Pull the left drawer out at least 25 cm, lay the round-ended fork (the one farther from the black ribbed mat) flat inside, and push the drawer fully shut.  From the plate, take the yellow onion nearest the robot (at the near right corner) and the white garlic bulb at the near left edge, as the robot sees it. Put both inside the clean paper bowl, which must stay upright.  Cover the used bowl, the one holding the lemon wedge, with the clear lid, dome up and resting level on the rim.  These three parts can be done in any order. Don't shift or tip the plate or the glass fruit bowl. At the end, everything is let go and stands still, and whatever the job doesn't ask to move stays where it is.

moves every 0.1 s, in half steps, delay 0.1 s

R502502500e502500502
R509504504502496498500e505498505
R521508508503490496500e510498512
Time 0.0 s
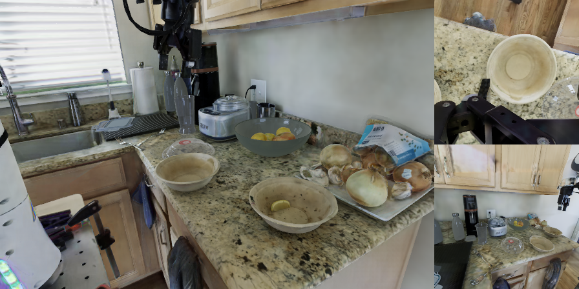C522 R474514404482598503432485572088e397421325

R538514514505484495500e518496522
R554522517508478491500e526496532
R570528520508472489500e535494539
R583532522509466487500e545494550
R595536527511460486500e554496555
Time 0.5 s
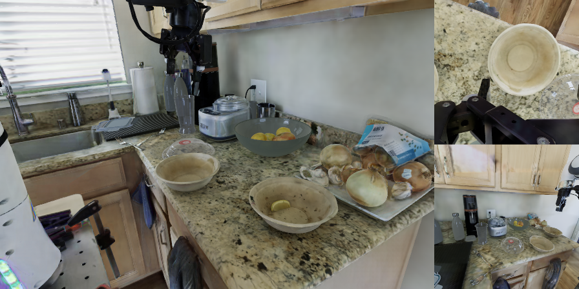C522 R480518406486599506424485563088e400421328

R604542528511454486500e562498559
R613548528511450484500e572500561
R621552530510448482500e580504562
R625558528510446480500e586508560
R627562527510442480500e591514556
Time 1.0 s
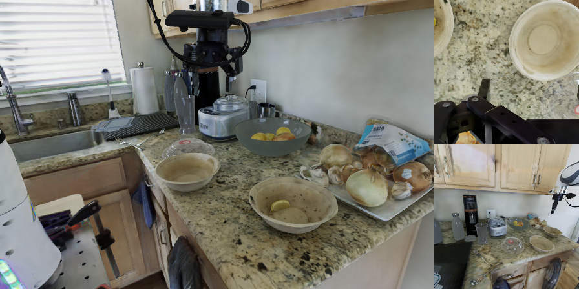C522 R498526410494599510408491538088e410421337

R630566523510440478500e596518553
R633568520509438477500e599524548
R633572516509438475500e602528542
R633572510507438475500e605532537
R629574505507440473500e604538528
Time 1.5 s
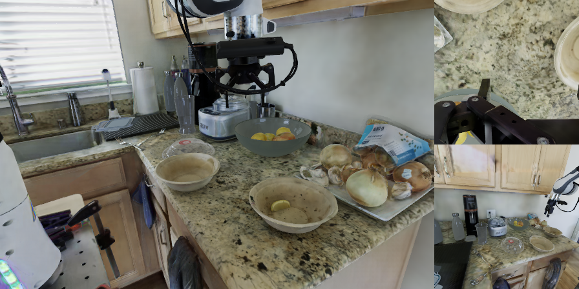C522 R520539413504599516400504501088e426424345

R626574504507440473500e604542520
R620572501505442473500e601544514
R614570500505444473500e598548509
R609568497503446472500e593550502
R601564493503450472500e588550497
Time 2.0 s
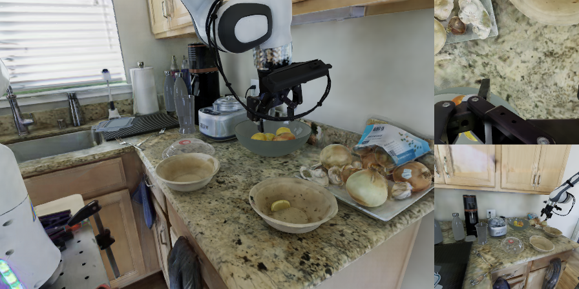C522 R540553411515596522408522466088e443430348

R594560490503454472500e583550494
R586556488501458474500e575548490
R578550489501462476500e567546489
R569542489500468478500e560544487
R561536491502472480500e552538486
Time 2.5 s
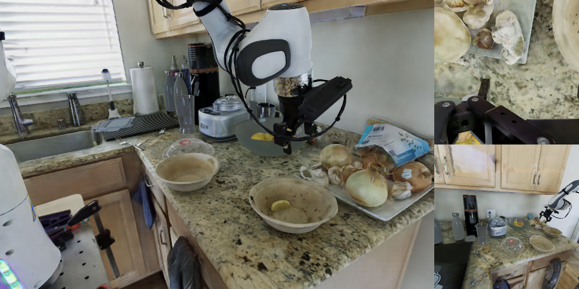C522 R556565407524593527427536442088e456439348

R551528492501476482500e542534486
R542520494501482486500e533526488
R531510500502488490500e524520490
R522502504503492494500e514512492
R515498505503494496500
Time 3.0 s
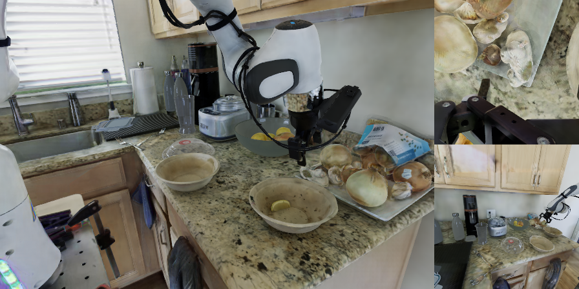C522 R561570405528592529436540435088e462443346

R511494504
R509494504
R507496503
R507498503
R506500501
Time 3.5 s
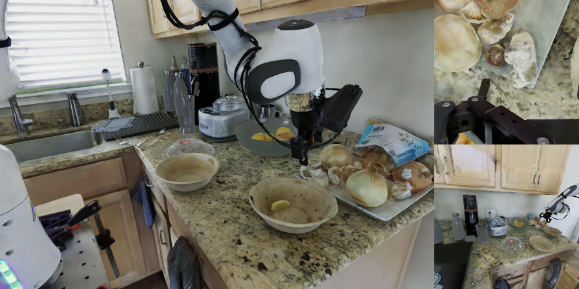C522 R563570406528591530437541434088e462444346

hold
hold
hold
hold
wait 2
R509518508490498508488
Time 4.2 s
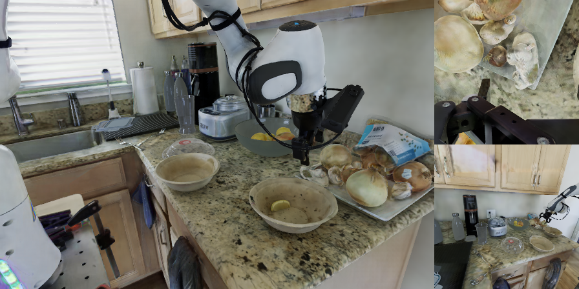C522 R563570406528591531438542434088e463445346

R517538518480496517488
R528562526471494525477
R537572532466494526486
R538564526471496521487
R536562515477500514494
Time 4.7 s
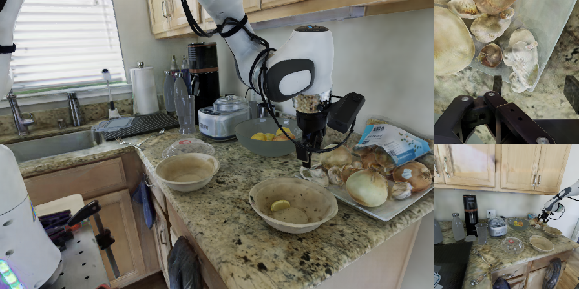C522 R565577410516596522437528428064e467450352

R530556504482502509500
R523550496485502505500
R518538493487502504500
R514530492487502504500
R510522492489502502500
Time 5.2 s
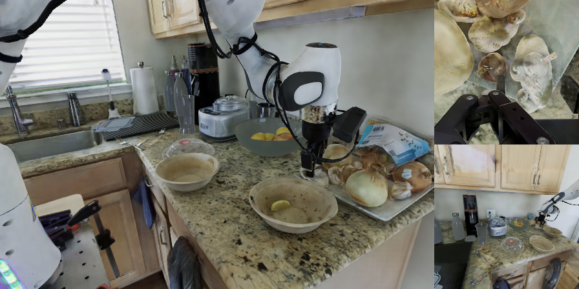C522 R568587413511598517437521425060e472460357

R510518492489502502500
R506518491490502500500
R506520491490502500500
R504520491490502500500
R506516491490502500500
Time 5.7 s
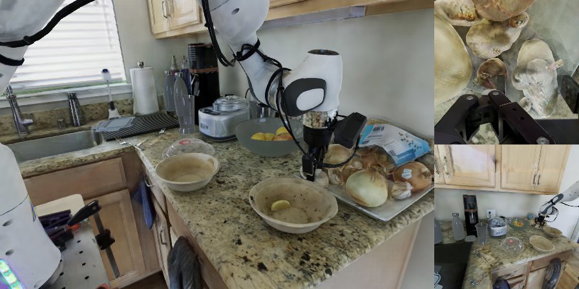C522 R569590414510598517437520425060e474463358

R506510491490502500460
R506504489490502498460
R502504488490502500460
R500504488490502500460
R502504488490502500461
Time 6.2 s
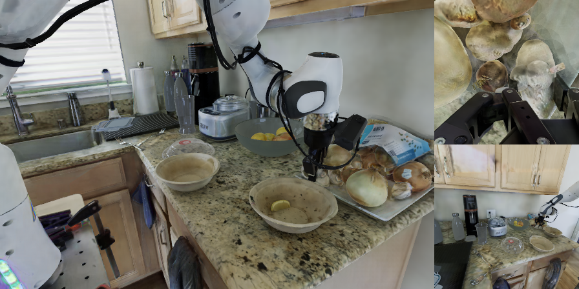C522 R570591414511598517437520425039e474464358

R500504490492502500461
R500504490494502501461
R500504492
R500504492
R499504494
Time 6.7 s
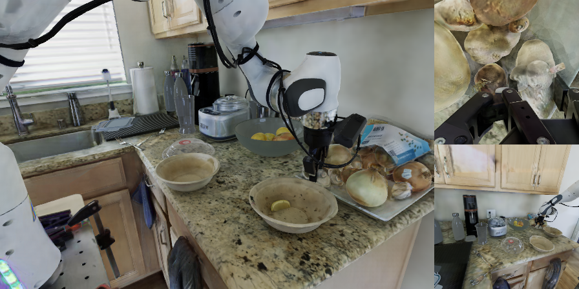C522 R570591413511599513436517425039e474464360

R499504496
R498502498
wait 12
R496478499509500494490
R494452499517500485490
R483424503527500477490
R468396506534498472490
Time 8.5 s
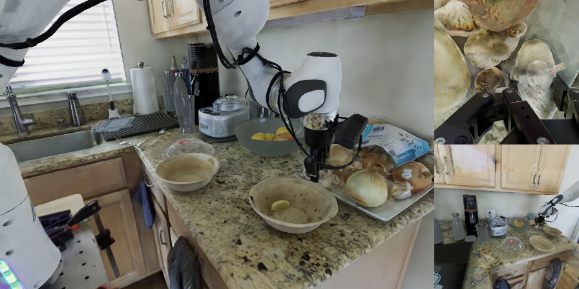C522 R571591412514598516436521426039e474463358

R436392514529498477490
R409400519520498481490
R390414521513498486490
R409434519508498489490
R408444515506498491490
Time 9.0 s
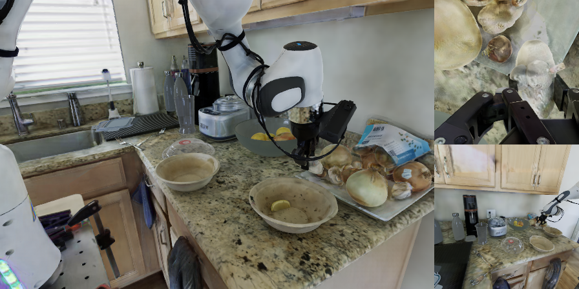C522 R562580416523593529439537430039e469452351

R410448511503498493490
R404450514503498493490
R420452511503498493490
R418452513502498492490
R414454514501498494490
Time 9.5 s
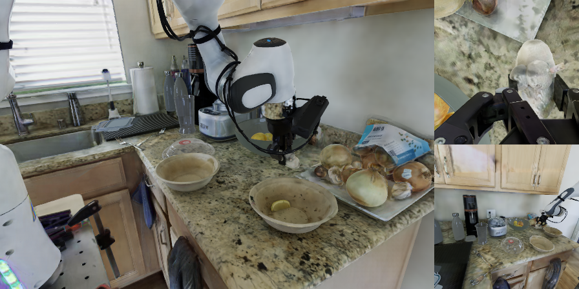C522 R547578419523592531441538429039e462445352

R405456516499498494490
R420456515
R418456515501500494490
R416456514501498494490
R408456515501498494490
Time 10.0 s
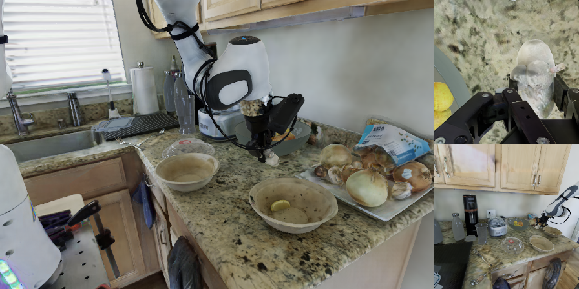C522 R532577423520593530444537426039e455440353

R427458510501500494490
R422458513501500494490
R418456515501500494490
R409456517501498494490
R426458514502500492490
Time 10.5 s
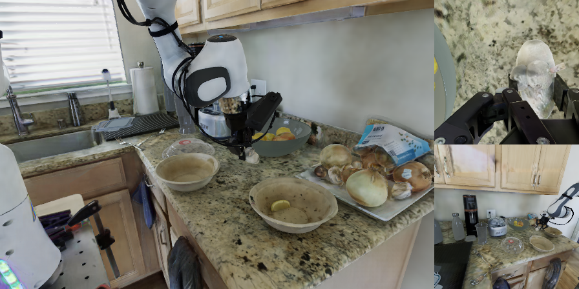C522 R517576426518594530446535423039e449436354

R424458514502500492490
R420458513502500492490
R414458514501498494490
R431458509502500492490
R431458509502500492490
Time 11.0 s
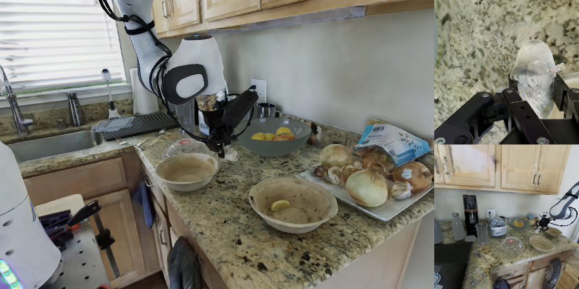C522 R500575431515595529449532420039e441432356

R426460512502500492490
R420462513502498492490
R435462512502498492490
R446474508503500493490
R460482505504502491490
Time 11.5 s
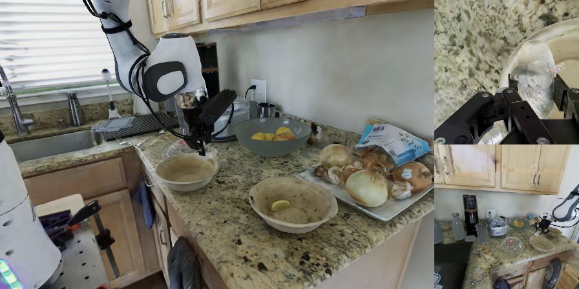C522 R487574434513595527451530418039e434429358

R471490502504502491490
R475492503504502491490
R480492506505502493490
R484490509507502493490
R490490510507502493490
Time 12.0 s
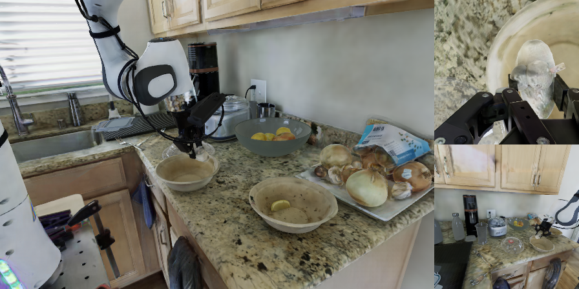C522 R480576433514595526451530418039e431429360

R492492511507502493490
R489492512505502493490
R489494514505502493490
R493490513507502493490
R498486512507502493490
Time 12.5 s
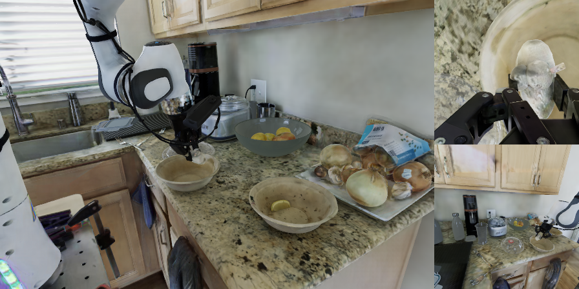C522 R477579434514596526451530418039e431430362

R504482509507502493490
R506480509507502493490
R506480509507502493490
R506480509507502493490
R503482507505502495490
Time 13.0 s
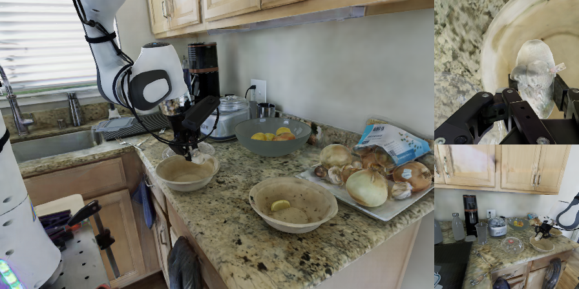C522 R477578435515595527451531418039e431430362

R500486502
R500488500
R500490498
R501492496
R501494496
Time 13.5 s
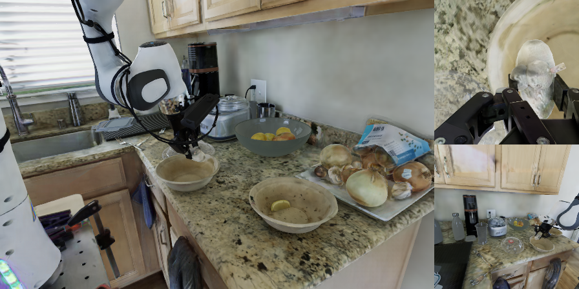C522 R477577436517594529452534419039e430430362

R498496498
hold
hold
hold
hold
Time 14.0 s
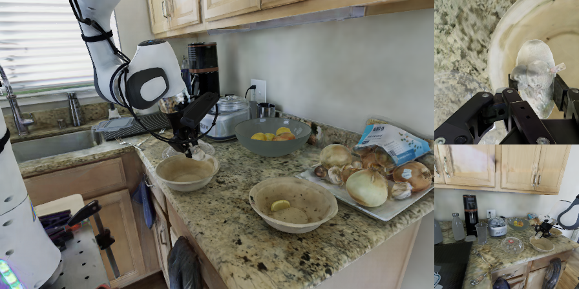C522 R477576435518594529452534419039e430429362

hold
R500518500
R500534500
R500550500
R502560502
R505562507
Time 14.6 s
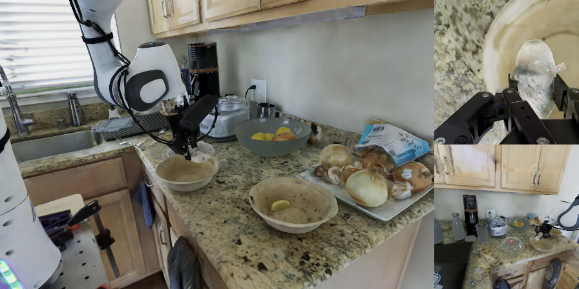C522 R477579434517594528451533419039e430430363

R508552510
R509546514
R511538516
R513536517
R513536517
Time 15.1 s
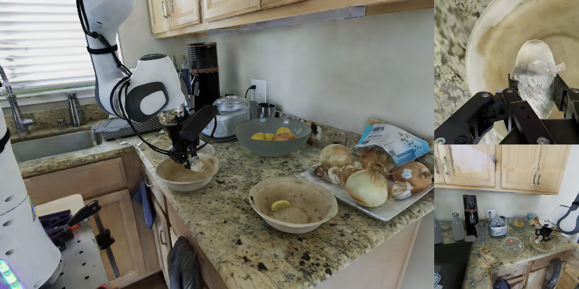C522 R476586433516595528450532419039e435434368

R513536517
R511536516
R511534516
R511528516503496496517
R511522514503496496517
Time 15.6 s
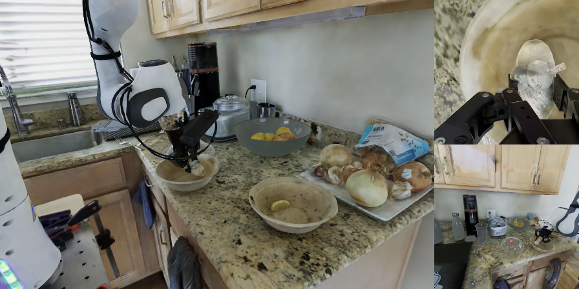C522 R476589433516595528450532420039e437436370

R511518514503496496517
R509516514502496498511
R509516514
R510516512
R510516512
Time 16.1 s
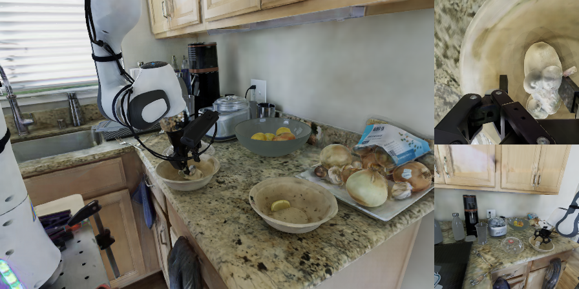C522 R476589434517595528450533420056e437437371

R508514510
R505510507
R504504503
hold
R496494499
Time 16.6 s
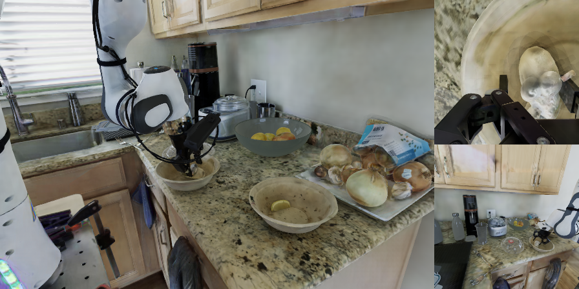C522 R478592435517594529451533419056e440439373

R496494499
R494494499
R496494497
R496494497
R496494497
R497494495
R497494495
R497494495
R497496495
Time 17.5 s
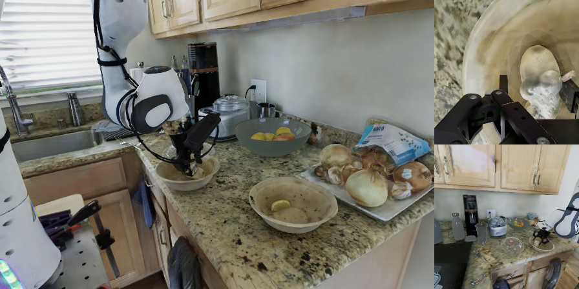C522 R478592436517594529452534419056e440439372

R497496495
R497498495
R496500497
hold
hold
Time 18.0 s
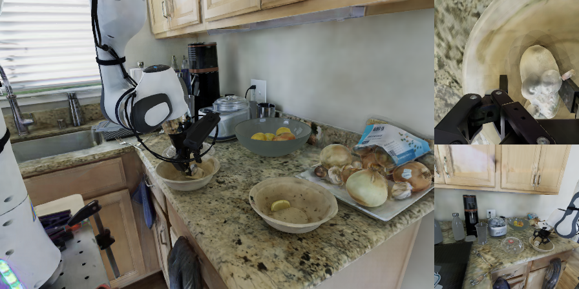C522 R477591435517594529452534419056e439438371

hold
R500476502
R500452502
R502410498
R503376494
R533366476498508498500
R561370457500514498500
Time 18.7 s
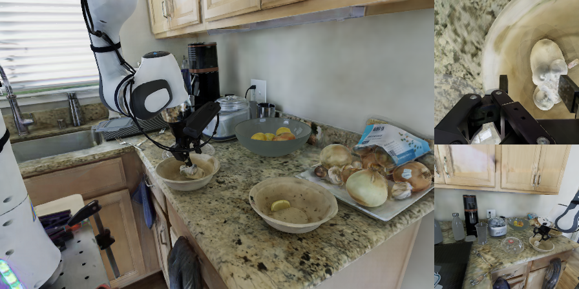C522 R478580436517594530451534419056e434433365

R578408444500518498509
R587448440500520498509
R586478443500518498506
R560498465500512500500
R561502469500510500504
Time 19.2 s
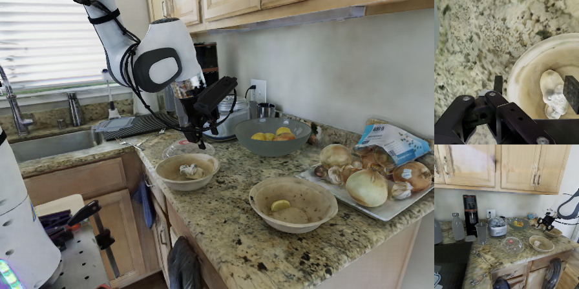C522 R493565427522593528443536426065e426425353

R571498471502512500505
R586496468502514498500
R576498478502512500500
R578500478502512500519
R582502477502512500519
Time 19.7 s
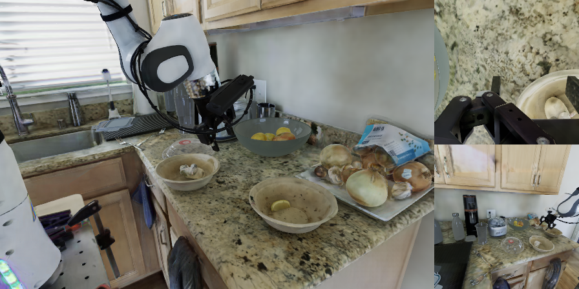C522 R504563419526593527437537432071e428425351

R593504473502514500516
R579508481502510500507
R583510480502512500500
R586510478502514500500
R597510472502516500500
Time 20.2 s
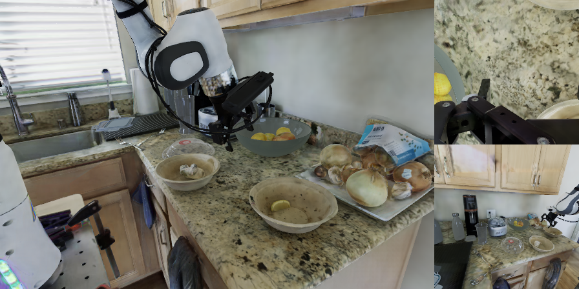C522 R517561412530592525431539439088e432426350

R579510481502512502500
R583510480502512502500
R588510478502514500500
R597510472502516500500
R581512479502512500500
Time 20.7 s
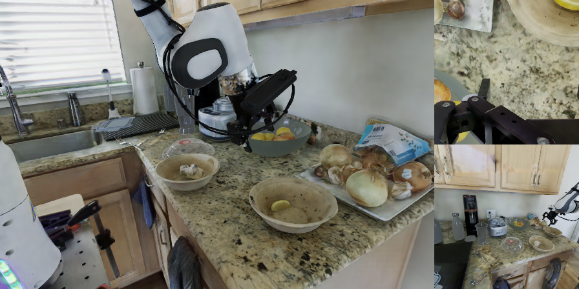C522 R529560406533591523427540445088e435427349

R584516478502514502500
R588516476502514502500
R599516470502516500500
R583518480502512500500
R586522478502512502500
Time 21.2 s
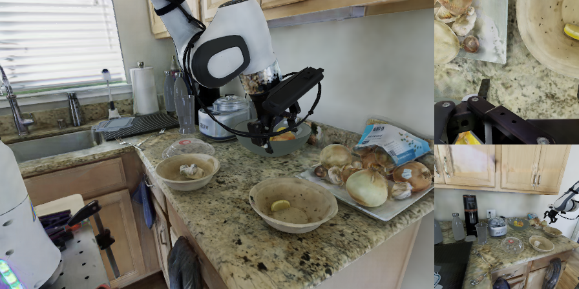C522 R542559399536591521423542452088e441430349

R588526476502514502500
R599526470502514502500
R584526478502512502500
R588530476502512502500
R590532475502512502500
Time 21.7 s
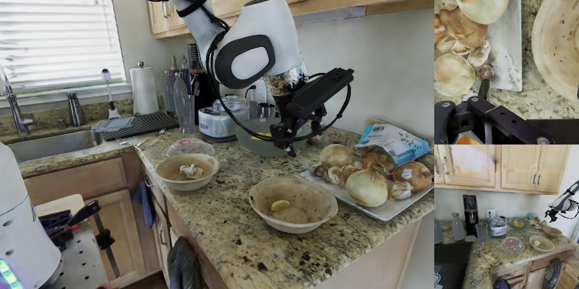C522 R555559393538591519419542458088e447433349

R597534474502512502500
R584532478500510502500
R579534481500508502500
R570532487500508500500
R563532490502506500500
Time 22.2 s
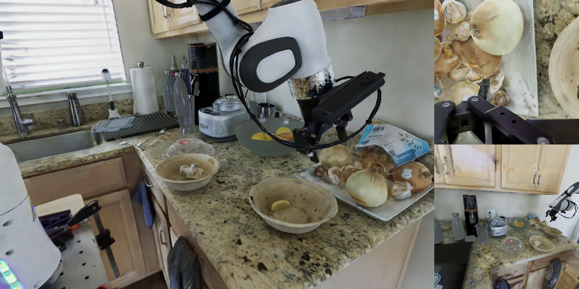C522 R568561387539591516417542464088e454438349

R557530491502506502500
R551530492
R544528494
R539526497502504502500
R537526499
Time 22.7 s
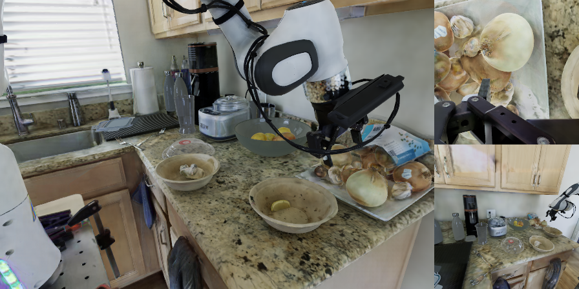C522 R574562384539591515416542466088e458440349

R535526499
R535526497500504502500
R531526500
R526526503
R521526506
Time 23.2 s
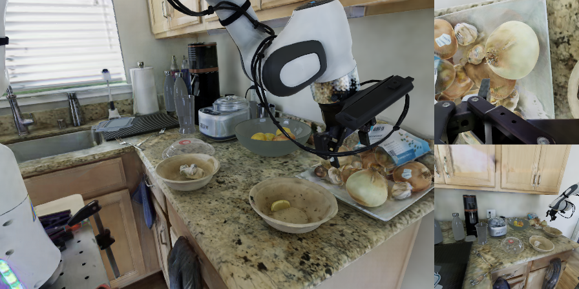C522 R577562382539591515415542468088e459442349

R517524507
R515524507
R515522507
R513520507
R511516506
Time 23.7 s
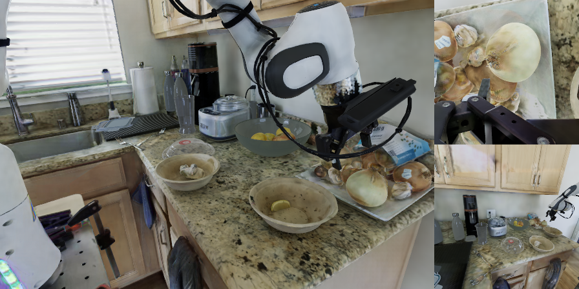C522 R579564383539591514415541468088e461443350

R507508503
hold
hold
R496494497
R494496497
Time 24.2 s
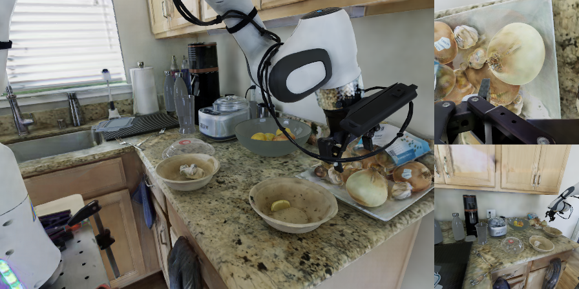C522 R580566383539591514414541469088e462445351

R494496499
R494496499
R494496499
R494496499
R494496499
